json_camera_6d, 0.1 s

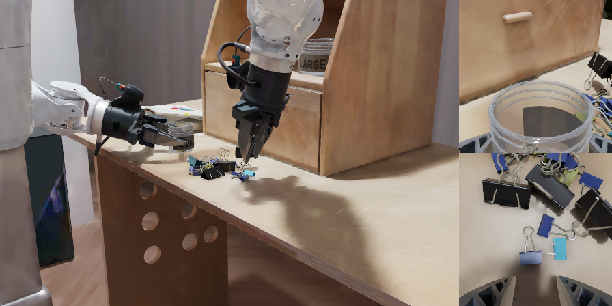R 40 6 920, -21 88 43, 60 -23 77, 27. L -101 -27 1075, 96 26 -1, -9 29 -95, 50. Camera 323, -1 -96 -29
{"right": {"position": [0.040, 0.006, 0.920], "rotation": [-0.774, -0.420, 0.474, 0.596, -0.231, 0.769], "gripper": 0.027}, "left": {"position": [-0.101, -0.027, 1.075], "rotation": [0.246, -0.920, -0.304, -0.093, 0.290, -0.952], "gripper": 0.050}}

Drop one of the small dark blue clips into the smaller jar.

{"right": {"position": [0.037, 0.013, 0.924], "rotation": [-0.777, -0.418, 0.471, 0.593, -0.232, 0.771], "gripper": 0.027}, "left": {"position": [-0.101, -0.027, 1.075], "rotation": [0.246, -0.920, -0.306, -0.093, 0.292, -0.952], "gripper": 0.009}}
